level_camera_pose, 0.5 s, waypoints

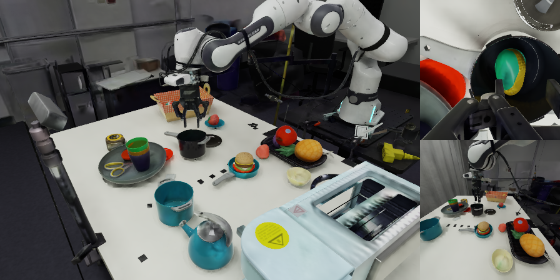R -75 495 980, 2 100 -7, 99 -2 -10, 47. Camera 622, 0 50 87, 100 1 0
R481624495502600493599498490047

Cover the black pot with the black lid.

R499629518493599492578500437047
